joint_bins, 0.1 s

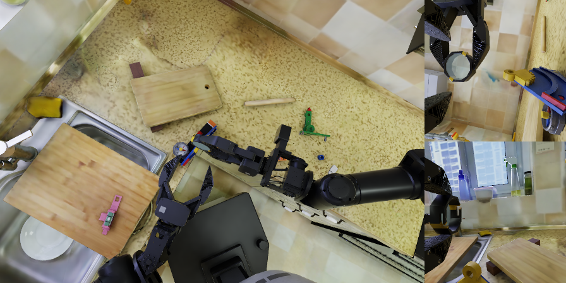R joints -56 -64 91 -137 -153 -29 7, 444 -12 232, 68 72 -17, -18 -7 -98, 59. L joints -66 61 -119 -123 -129 40 -34, 408 22 229, 73 -68 2, 67 72 -17, 78. Camera 363 79 799, 13 -20 -97, -36 -92 14

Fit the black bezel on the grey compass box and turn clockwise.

128 128 128 128 128 128 128 51 127 125 129 130 131 127 128 213
